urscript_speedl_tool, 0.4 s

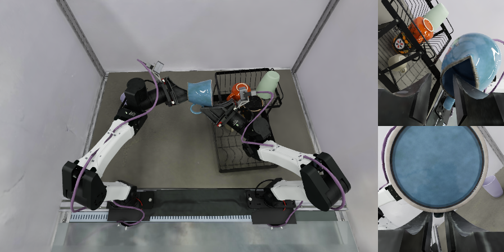R 37 637 419, -78 -38 49, 14 67 73, 14. L -20 618 472, 88 4 48, 32 -80 -52, 30. Camera 962, -3 88 48, 100 3 0

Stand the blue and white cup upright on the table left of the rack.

speedl(in_tool([0.000, 0.000, 0.000, 0.00, 0.00, 0.00]), a=5) # right
rq_move(254) # right
speedl(in_tool([0.000, 0.001, 0.000, 0.00, 0.00, 0.00]), a=5) # left
rq_move(166) # left
